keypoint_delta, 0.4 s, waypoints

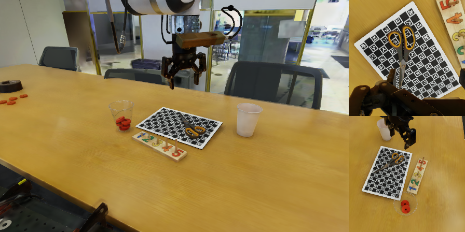R 34 211 656, 2 100 5, -91 4 -41, 88. Camera 407, 0 44 90, 100 0 0

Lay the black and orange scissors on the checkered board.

done
